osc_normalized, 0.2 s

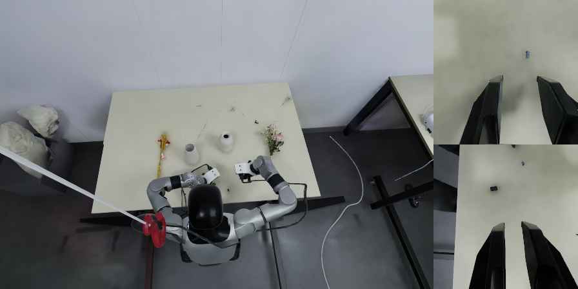R 243 -167 119, -4 51 -86, 100 6 -1, 12. L 257 -29 28, 26 -46 -85, -87 -49 0, 29. Camera -106 -25 1160, 46 -3 -89, -7 -100 0

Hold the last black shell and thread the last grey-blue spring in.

[0.059, 0.234, -0.131, -0.034, -0.010, 0.087, 0.71, -0.039, 0.263, 0.062, -0.015, -0.017, 0.212, 0.26]
